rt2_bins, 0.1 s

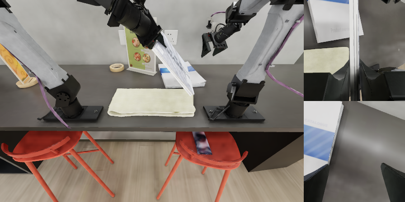R 393 -336 121, 63 27 -73, 38 -92 -2, 87. L 143 -33 230, 71 -53 -47, -10 -73 68, 12. Camera -328 2 343, 77 1 -64, 1 -100 0

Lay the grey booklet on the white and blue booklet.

0 129 127 128 128 129 128 0 133 123 127 126 128 129 255
